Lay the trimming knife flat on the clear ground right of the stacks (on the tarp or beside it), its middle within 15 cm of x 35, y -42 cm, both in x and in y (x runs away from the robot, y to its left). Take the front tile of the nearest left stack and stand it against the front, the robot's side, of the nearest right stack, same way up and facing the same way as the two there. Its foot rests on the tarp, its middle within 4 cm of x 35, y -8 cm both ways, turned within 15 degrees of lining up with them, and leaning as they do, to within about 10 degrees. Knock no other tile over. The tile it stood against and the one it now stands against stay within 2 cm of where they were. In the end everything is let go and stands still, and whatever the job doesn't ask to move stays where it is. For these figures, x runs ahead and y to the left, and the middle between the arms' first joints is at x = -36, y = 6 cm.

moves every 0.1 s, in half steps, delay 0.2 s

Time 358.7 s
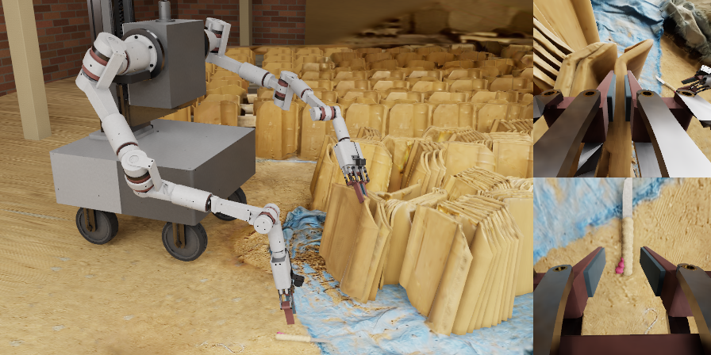C520 R514723566518598497487500401041e415625580 L573662632523569431414482453008e517590764

L504506499
L502510499499498503493
L500510500
L503508501
L503506501
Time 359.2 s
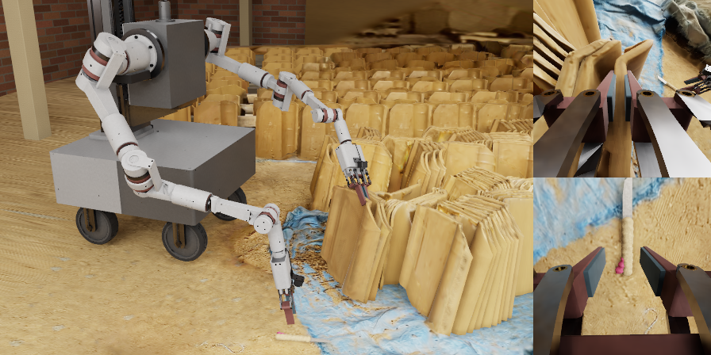C520 R514723566518598497487500401041e415625580 L575664632523569432414482453008e516590763

L500506500
L500506500
L500506500
L500506500
L500506500
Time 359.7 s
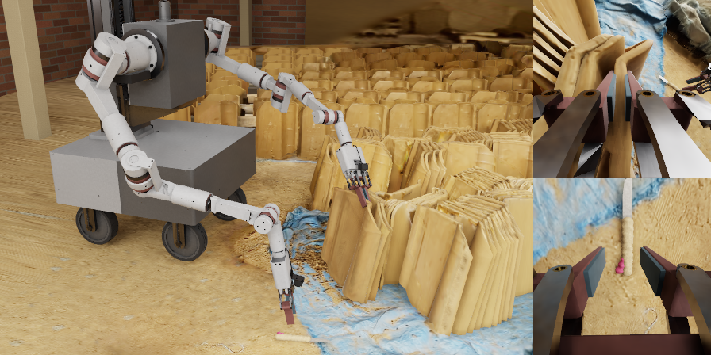C520 R514723566518598497487500401041e415625580 L575665632523569431414482453008e515591762

L499504498e501492497
L500504500e503490497
L501504502
L502504499
L502504499
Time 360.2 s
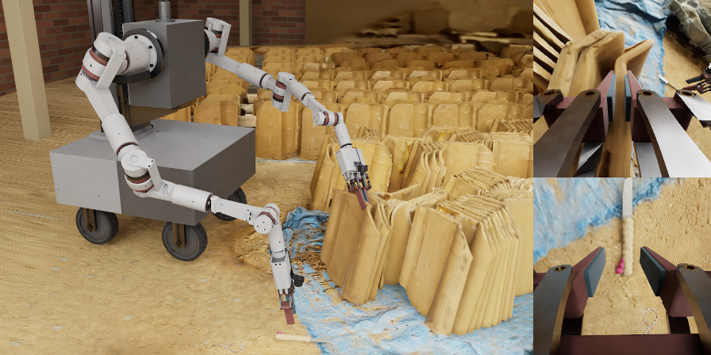C520 R514723566518598497487500401041e415625580 L575667632523569431414482453008e515590761

L498504501
L498506501
L500506500
L500504500
hold
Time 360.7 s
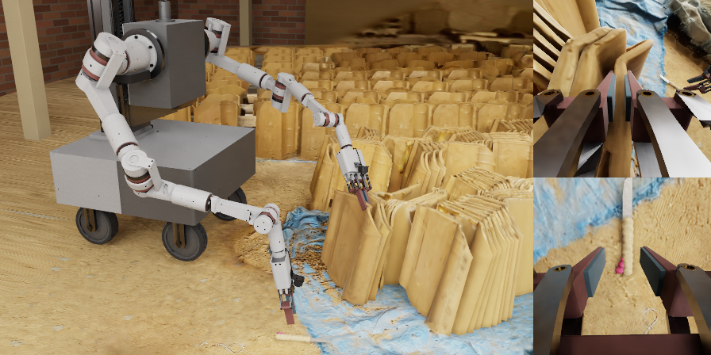C520 R514723566518598497487500401041e415625580 L576667632523569431414481452008e514591761

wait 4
L500502500500500500514
L500502500500500500507
hold
hold
hold
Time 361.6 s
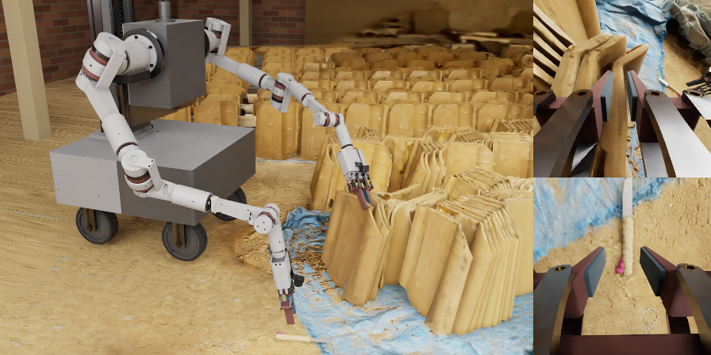C520 R514723566518598497487500401041e415625580 L576666631523568430414480452015e514591761

hold
L497500499500500500504
L494500496
L493492505
L494484513
L497480516
L497480516
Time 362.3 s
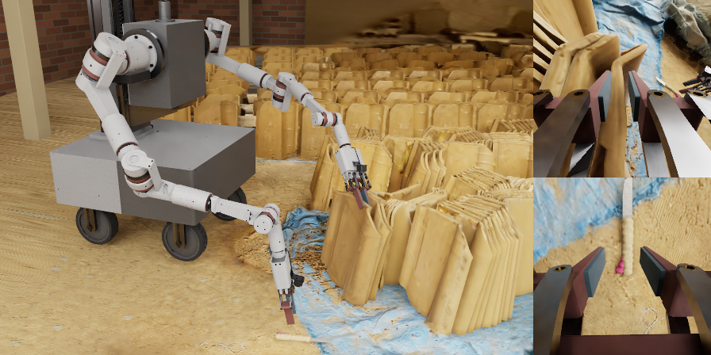C520 R514723566518598497487500401041e415625580 L573665631522568430414479453018e517590763

L497480516
L497480516
L497478514
L493478511
L493476511
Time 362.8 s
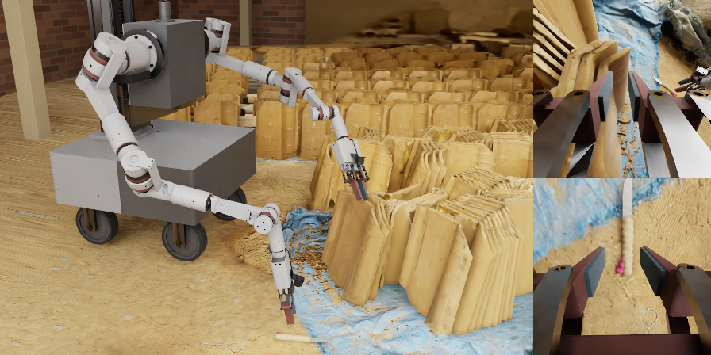C520 R514723566518598497487500401041e415625580 L572659635523567430414480453018e523586771

L492476512
L493476511
L493476509e514476516
L493476511e514476516
L496484508
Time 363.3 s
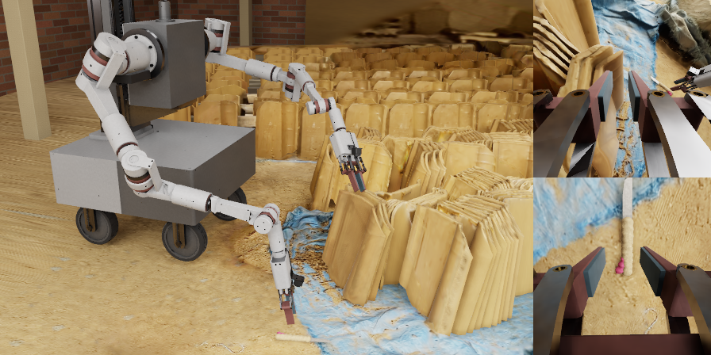C520 R514723566518598497487500401041e415625580 L570653638523568430414479453018e527583776

L501496502
hold
hold
hold
hold
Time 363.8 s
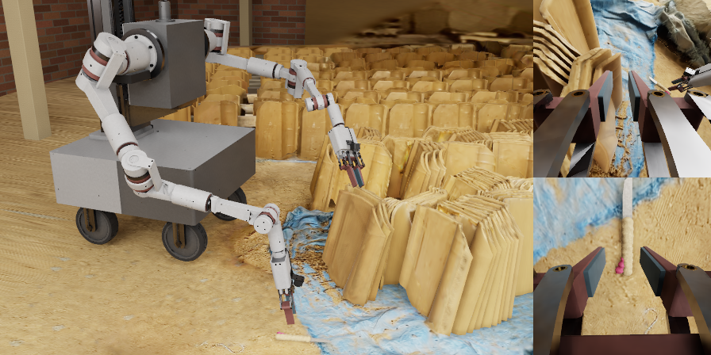C520 R514723566518598497487500401041e415625580 L569650638523567430414480453018e528580778

hold
hold
hold
hold
hold
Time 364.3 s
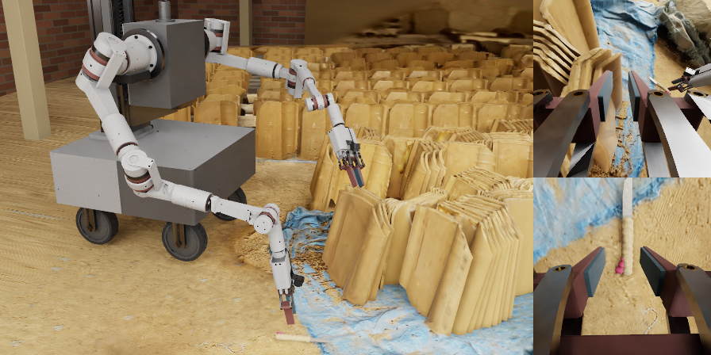C520 R514723566518598497487500401041e415625580 L569650638523567430414480453018e528580778

hold
hold
hold
hold
hold
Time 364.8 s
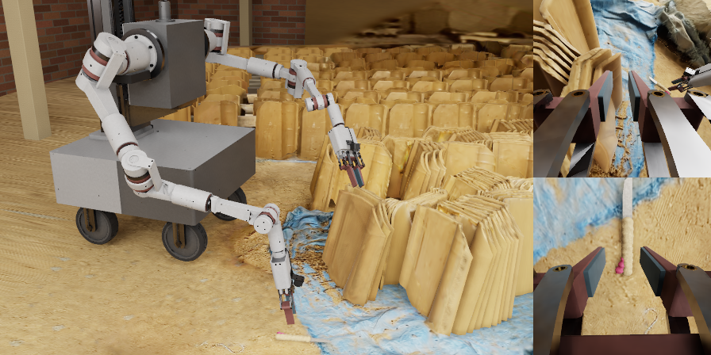C520 R514723566518598497487500401041e415625580 L569650638523567430414480453018e528580778

done
